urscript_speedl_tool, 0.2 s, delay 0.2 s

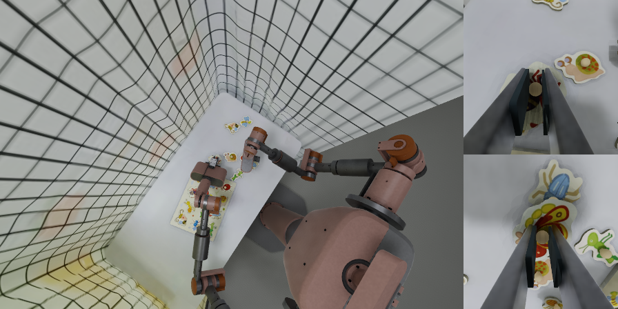R 74 1176 131, 1 100 0, -16 0 -99, 11. L -76 1160 127, 18 76 62, 96 1 -28, 11. Camera 1213, 0 99 13, 100 0 0

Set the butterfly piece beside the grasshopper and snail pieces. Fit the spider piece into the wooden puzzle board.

speedl(in_tool([-0.170, 0.057, 0.007, -0.02, -0.03, -0.54]), a=5) # right
rq_move(255) # right
speedl(in_tool([-0.214, -0.082, -0.179, -0.14, 0.03, 0.15]), a=5) # left
rq_move(255) # left
